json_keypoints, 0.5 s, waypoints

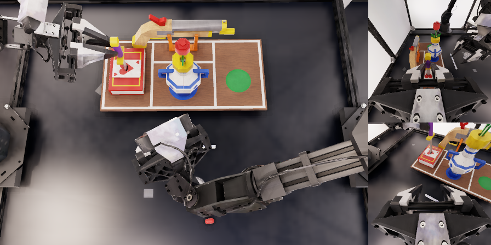R 25 54 82, 71 39 -58, 48 -88 0, 58. L 181 150 153, 0 -94 -35, -100 0 -1, 14. Camera -131 -2 693, 27 1 -96, 0 -100 -1
{"right": {"points": [-60.4, 7.4, 151.2, 6.7, 88.6, 81.8, 44.0, 20.1, 81.4]}, "left": {"points": [180.9, 262.5, 194.7, 164.6, 150.0, 152.8, 198.1, 150.1, 153.0]}}

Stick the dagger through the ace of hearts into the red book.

{"right": {"points": [-60.4, 7.3, 151.1, 6.6, 88.8, 81.7, 44.1, 19.9, 81.3]}, "left": {"points": [181.2, 263.0, 179.6, 171.3, 150.5, 137.9, 191.9, 150.5, 138.0]}}
